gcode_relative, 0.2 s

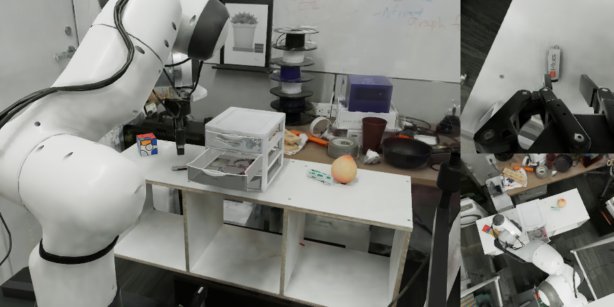R 675 191 68, 3 2 -100, 86 51 3, 41. Camera -369 -379 561, 86 33 -40, 36 -93 0

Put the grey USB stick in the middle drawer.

G91 G1 X-0.2 Y-0.5 Z-0.5 A-0.1 B0.1 C0.1 S40.5
